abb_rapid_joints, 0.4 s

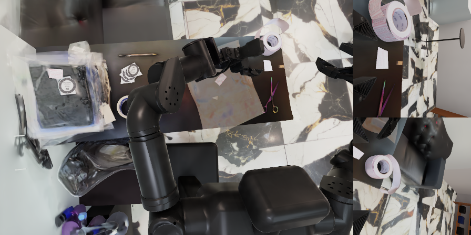R joints -26 -47 -18 -128 -19 89 56, 509 -347 203, 71 41 -58, 50 -86 0, 103. L joints 73 167 46 -83 99 -9 -19, 510 -174 55, 12 -85 -51, -99 -14 0, 61. Camera 216 247 866, 8 -9 -99, 0 -100 9
T_ROB_R: MoveAbsJ [-26.3,-47.1,-18.3,-127.7,-18.8,89.3,55.5], vmax, fine, tool0;
T_ROB_R: g_MoveTo 103.0;
T_ROB_L: MoveAbsJ [73.0,167.3,46.3,-82.5,98.8,-9.1,-18.6], vmax, fine, tool0;
T_ROB_L: g_MoveTo 61.5;

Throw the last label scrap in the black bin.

T_ROB_L: MoveAbsJ [78.9,172.6,49.8,-73.9,97.0,-7.1,-19.1], vmax, fine, tool0;
T_ROB_L: g_MoveTo 62.6;
